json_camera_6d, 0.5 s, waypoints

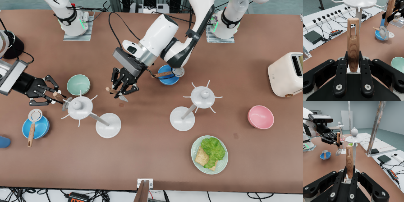R -363 -7 639, 81 44 38, -35 89 -29, 24. L -151 -30 654, -63 72 29, -69 -69 21, 24. Camera 931, 0 -32 -95
{"right": {"position": [-0.363, -0.007, 0.639], "rotation": [0.469, -0.098, -0.878, -0.349, 0.893, -0.286], "gripper": 0.024}, "left": {"position": [-0.151, -0.030, 0.654], "rotation": [-0.352, 0.073, -0.933, -0.694, -0.689, 0.208], "gripper": 0.024}}

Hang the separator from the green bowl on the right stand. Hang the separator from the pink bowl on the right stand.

{"right": {"position": [-0.354, 0.001, 0.635], "rotation": [0.452, -0.113, -0.885, -0.350, 0.890, -0.293], "gripper": 0.000}, "left": {"position": [-0.167, -0.022, 0.648], "rotation": [-0.365, 0.034, -0.931, -0.687, -0.685, 0.244], "gripper": 0.000}}
